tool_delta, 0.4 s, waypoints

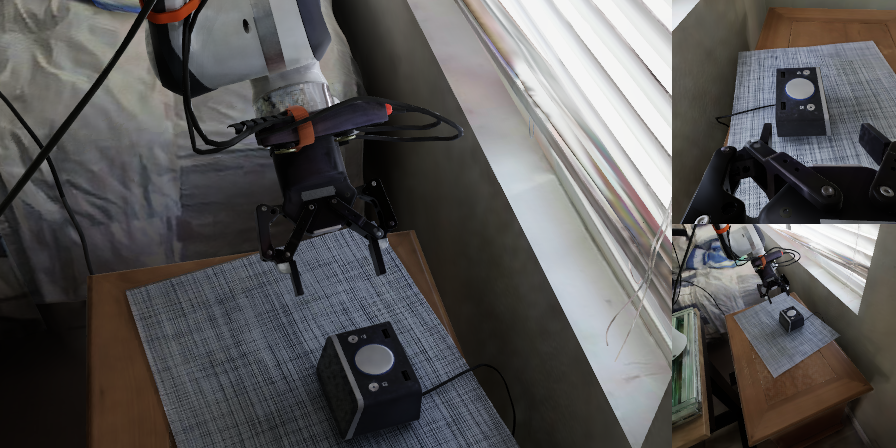R 6 689 635, 25 60 -76, -96 3 -29, 87. Camera 788, 0 69 73, 100 0 0

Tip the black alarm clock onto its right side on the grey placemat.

R494492502499504496500
